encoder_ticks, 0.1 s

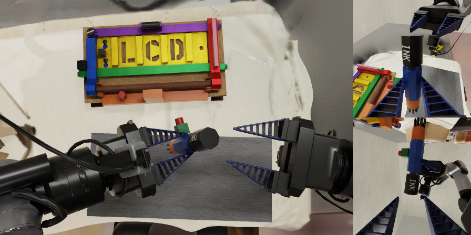R joints -5 -58 20 -102 -152 57 -18, 307 -104 259, 21 98 -6, -98 21 -1, 50. L joints -17 52 -37 -125 76 27 127, 309 -28 201, 29 -90 -31, -95 -31 0, 32. Camera 304 1 749, 10 -3 -100, 0 -100 3
1986,1392,2271,892,321,2701,1843,50,1857,2637,1623,623,2918,2358,3487,32

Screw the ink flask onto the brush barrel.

1971,1291,2253,810,357,2646,1898,50,1857,2637,1623,623,2918,2358,3487,0
